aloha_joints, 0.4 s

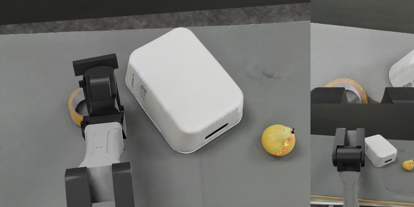R joints -22 115 70 8 -5 -3, 484 -177 36, 77 -20 -60, -26 -96 -1, 14. Camera -12 -54 968, 41 -22 -89, -48 -88 0
[-0.376, 2.010, 1.226, 0.135, -0.095, -0.056, 0.20]

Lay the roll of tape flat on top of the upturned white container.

[-0.477, 1.891, 1.582, -0.302, 0.062, 0.042, 0.00]
